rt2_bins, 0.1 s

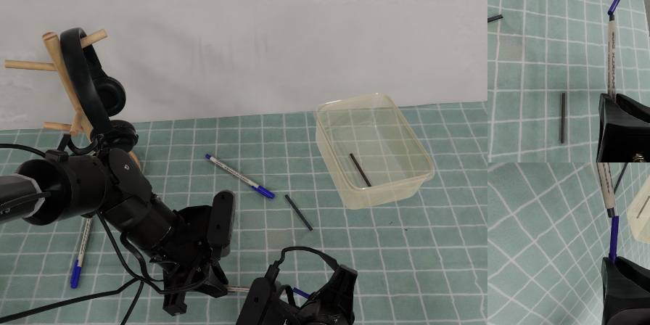R 192 -52 110, 53 -25 -81, 70 -40 59, 6. L 228 90 104, -22 -49 -84, -97 9 21, 8. Camera 35 38 641, 60 2 -80, -1 -100 -4

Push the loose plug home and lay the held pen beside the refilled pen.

0 128 129 128 128 128 128 255 128 128 128 128 128 128 255
